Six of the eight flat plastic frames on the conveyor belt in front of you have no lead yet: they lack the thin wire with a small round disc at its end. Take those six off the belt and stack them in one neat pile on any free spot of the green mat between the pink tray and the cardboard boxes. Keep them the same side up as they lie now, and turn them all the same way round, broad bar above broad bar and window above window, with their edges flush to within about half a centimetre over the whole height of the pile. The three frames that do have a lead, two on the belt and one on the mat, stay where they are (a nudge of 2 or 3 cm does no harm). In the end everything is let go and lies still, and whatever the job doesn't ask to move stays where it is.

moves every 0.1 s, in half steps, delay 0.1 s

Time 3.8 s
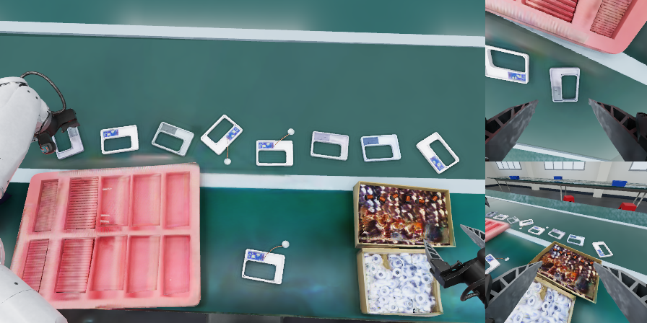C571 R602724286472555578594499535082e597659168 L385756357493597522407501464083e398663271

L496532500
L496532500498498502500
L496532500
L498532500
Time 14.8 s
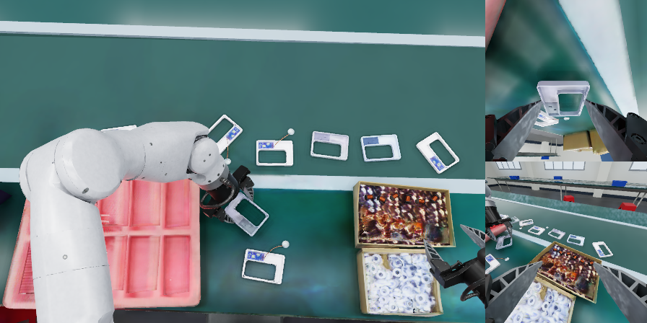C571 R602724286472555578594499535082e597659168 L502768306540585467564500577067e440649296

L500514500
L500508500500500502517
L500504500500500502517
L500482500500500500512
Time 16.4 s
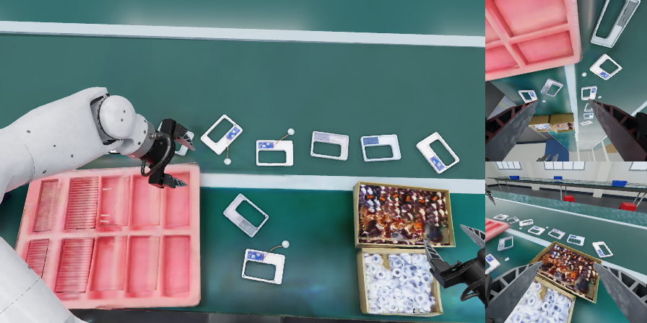C571 R602724286472555578594499535082e597659168 L473733325550586491517500599082e411626279

hold
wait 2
L494504504500498502500e500502502
L479516520500496506500e505508508
L457534539501492514500e511518515
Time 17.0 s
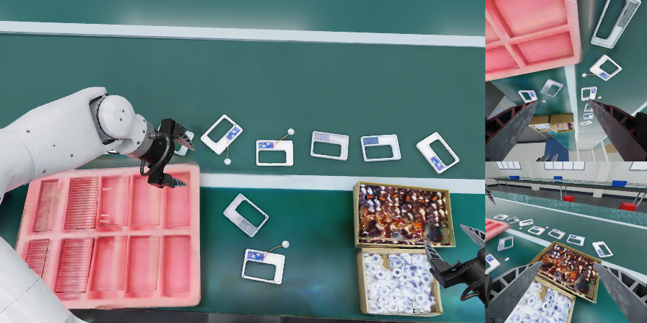C571 R602724286472555578594499535082e597659168 L471734326550586492515500599082e412627280

L434550553499490520500e516528523
L418560562500488524500e520538529
L405566569500484528500e524546530
L399568567498482530500e526552532
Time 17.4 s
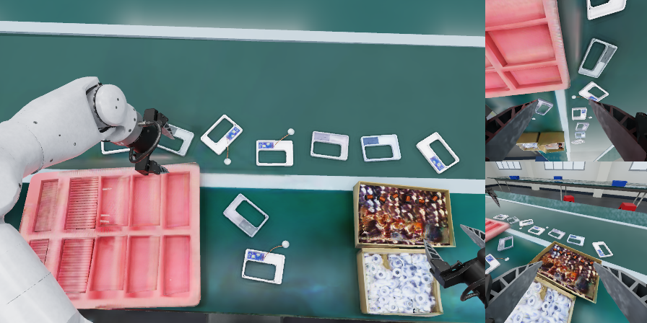C571 R602724286472555578594499535082e597659168 L455745339536593496506502600082e415634284

L394566566498484530500e528558530
L396562560500484530500e530560528
L401556551502484530500e528560522
L411548542500486528500e525558518
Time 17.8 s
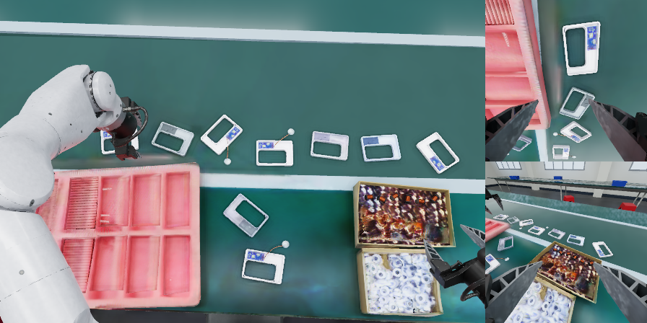C571 R602724286472555578594499535082e597659168 L434757351515599499493502600082e421645289

L424538534500488524500e523556514
L440530526501490518500e521546509
L457522517501494514500e514534505
L473514510501496510500e510522503
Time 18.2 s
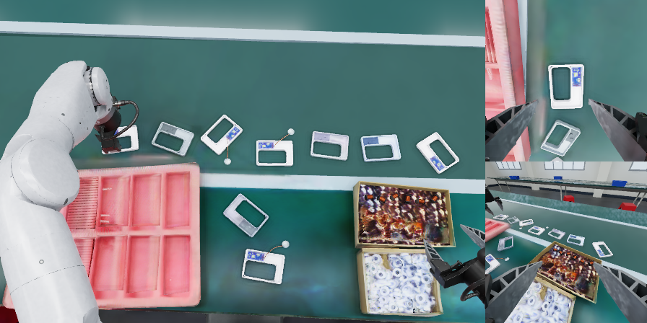C571 R602724286472555578594499535082e597659168 L421763357502600500486500599082e424653291

L492506505e504508502
hold
hold
hold
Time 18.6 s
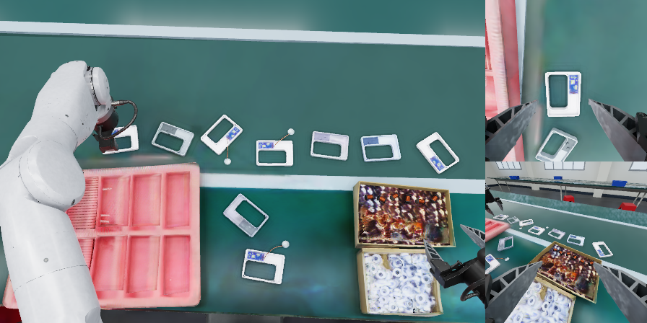C571 R602724286472555578594499535082e597659168 L420764357500600500485500599082e425656292

hold
L504512500
L506524500
L508528499
L506528502
L504528502
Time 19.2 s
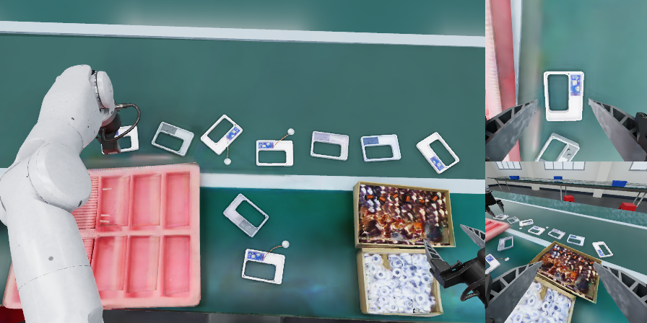C571 R602724286472555578594499535082e597659168 L421769357500600500485500599082e427659292

L502520500
L502512498
L502504502500500498475
L502502502500500498475
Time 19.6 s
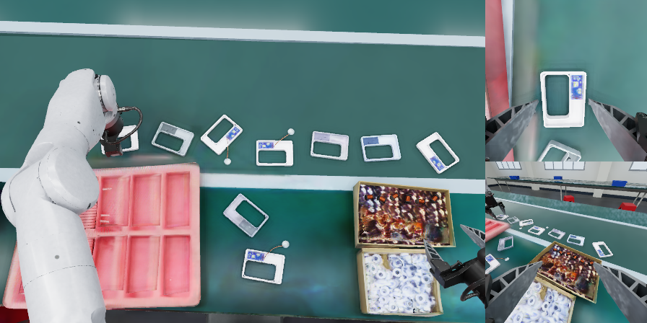C571 R602724286472555578594499535082e597659168 L421772357500600500485500599072e428663292

L500500502500500500485
L502500500500500500490
L502480500500500500490
L500460500500500500490
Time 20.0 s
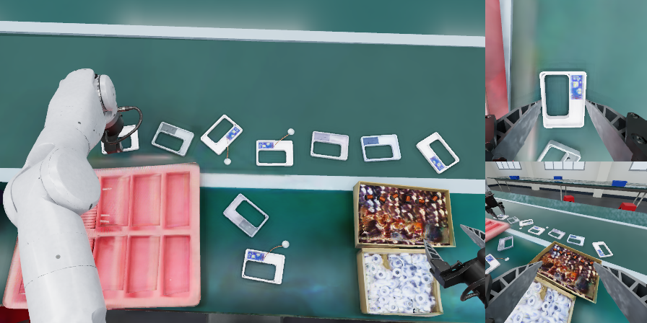C571 R602724286472555578594499535082e597659168 L422771357500600499485501599067e427660292

L517426491500482500490
L538406477500466500490
L566404467502464498490
L576412462502464498490
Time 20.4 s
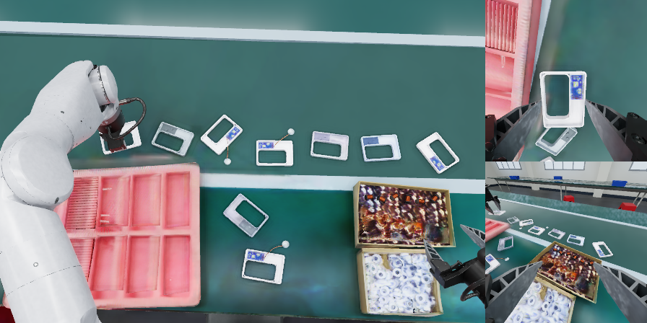C571 R602724286472555578594499535082e597659168 L428756353499600500465500594067e422645290

L583422454500464498490
L585426454500462498490
L554456472500432498490
L520484493502404498490
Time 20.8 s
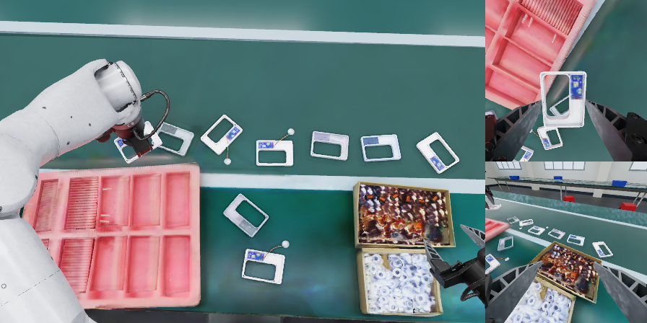C571 R602724286472555578594499535082e597659168 L443742345500600500433500574067e417634286

L500502494500394500490e498502498
L499502492498384498490e531472510
L492498497498414504490e533470512
L486496495496442506490e525478506
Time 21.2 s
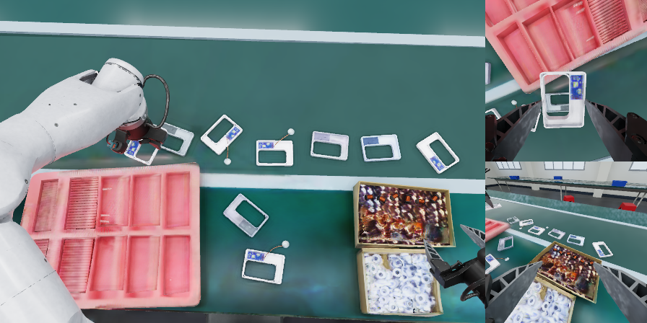C571 R602724286472555578594499535082e597659168 L444743345502600501404502529067e416634285

L488498495496470504490e514488503
L494498502500494502490
L496498504
L498498504
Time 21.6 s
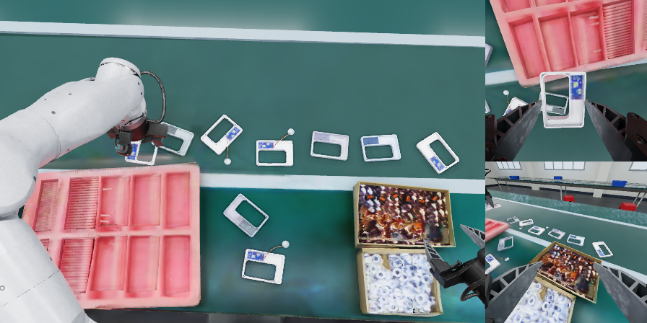C571 R602724286472555578594499535082e597659168 L442743344500600499401500516067e418632286

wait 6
L506500502e502500500
L522504504504496496490e504502504
L549512509507492489490e511504507
L571518507509490487490e515508511
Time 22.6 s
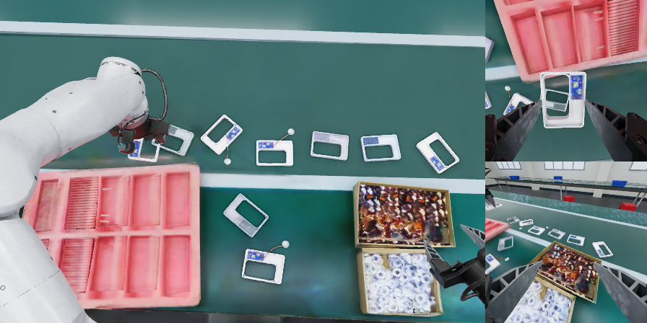C571 R602724286472555578594499535082e597659168 L447743346504600503401503513067e420632286

L589522508509486485490e521512515
L602524503509482483490e525514516
L606526498509478481490e527516518
L610528490507472481490e529518518
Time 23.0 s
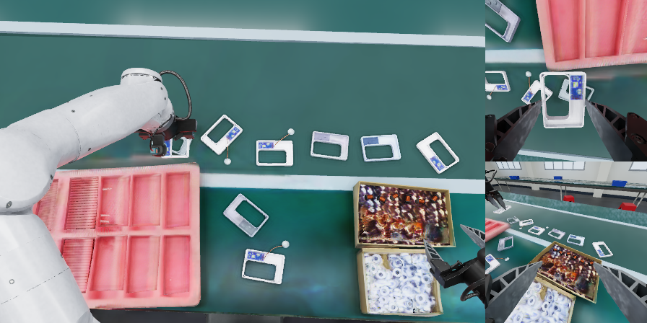C571 R602724286472555578594499535082e597659168 L466747349515598513401515499067e424635289

L605530480503468486490e533522518
L600532469499466488490e535524518
L591534455495462490490e535524518
L578536442490460495490e535524516
